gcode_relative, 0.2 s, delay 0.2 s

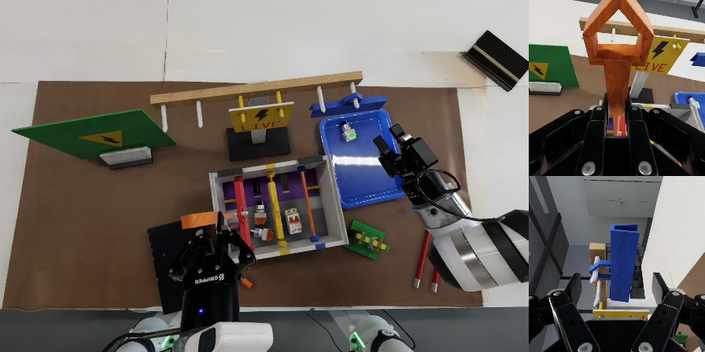R 626 -262 354, 85 52 -1, 0 -3 -100, 75. L 437 95 444, 81 11 -57, 19 -98 8, 20. Camera 454 18 866, 15 -2 -99, 0 -100 2

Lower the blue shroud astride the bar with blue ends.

T1 G91 G1 X-0.4 Y-0.1 Z-0.2 A0.0 B0.0 C0.0 S75.6
T2 G91 G1 X-0.1 Y0.1 Z-9.9 A0.0 B0.0 C0.0 S0.3
